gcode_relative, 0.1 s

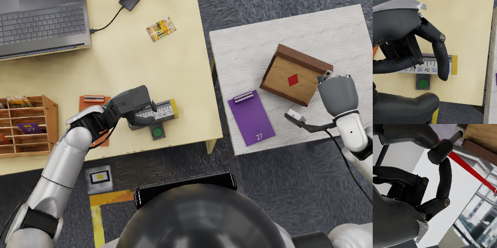R 367 -461 165, 57 -40 -71, 82 31 48, 16, tips 48 118 97, 42 137 120, 16 103 60, 2 115 66, -20 114 63. L 371 20 192, -53 -67 -51, -85 40 35, 22, tips 57 -119 103, 45 -146 109, 21 -111 51, 1 -118 56, -19 -119 55. Camera 153 -28 1260, 16 -3 -99, -19 -98 0

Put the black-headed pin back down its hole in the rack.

T1 G91 G1 X0.3 Y-0.6 Z0.2 A0.0 B-0.5 C0.1 S0.0
T2 G91 G1 X0.0 Y0.0 Z0.0 A0.0 B0.0 C0.0 S25.9
